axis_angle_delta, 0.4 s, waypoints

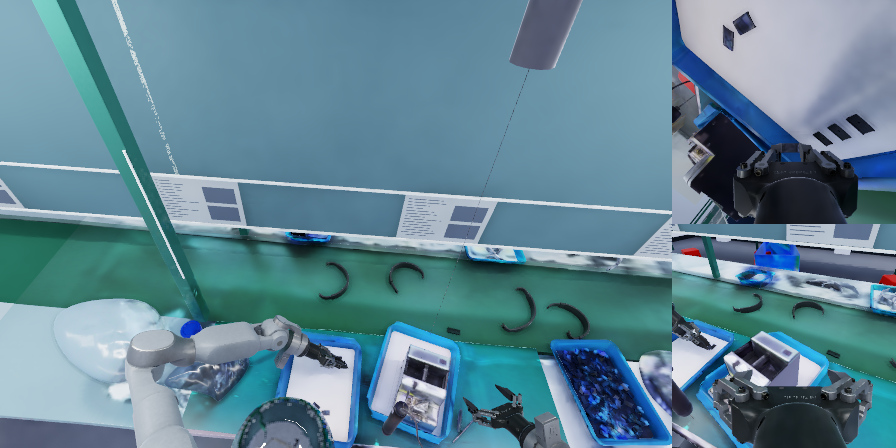R 297 -458 275, 75 32 -58, 39 -92 0, 102. L 432 -85 47, -1 -79 -62, 77 39 -51, 26. Camera -80 -56 1272, 70 3 -71, 7 -100 3

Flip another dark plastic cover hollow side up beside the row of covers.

left position: 3.1 -1.7 -2.0; rotation: -0.15 -0.81 -0.56 40.0; gripper: 2.0
